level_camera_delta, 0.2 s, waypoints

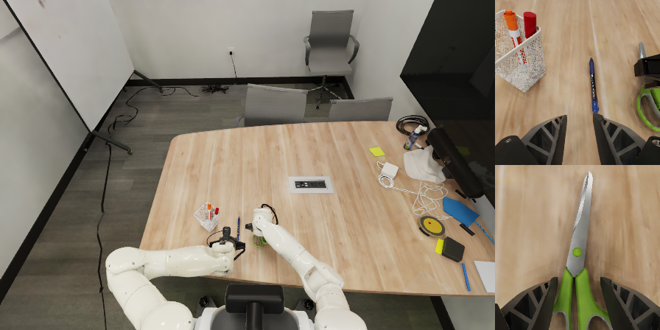R 45 1169 587, 0 94 35, 100 0 -2, 38. L -99 1083 500, 3 77 64, 100 0 -4, 25. Camera 1196, -1 75 66, 100 2 0

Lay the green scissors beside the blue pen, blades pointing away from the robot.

R500511499500500500462 L500500500500500500501
